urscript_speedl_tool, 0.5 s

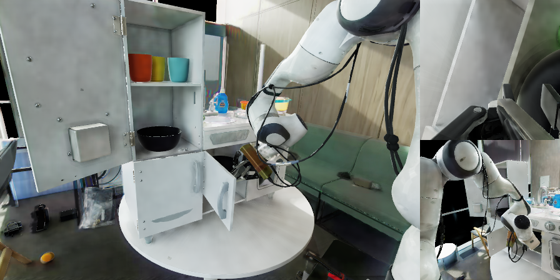R 118 389 811, -55 76 36, -62 -66 43, 30. Camera 629, 1 29 96, 100 -3 0

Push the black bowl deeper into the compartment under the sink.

speedl(in_tool([-0.015, 0.027, 0.023, 0.00, 0.00, 0.00]), a=5)
rq_move(169)
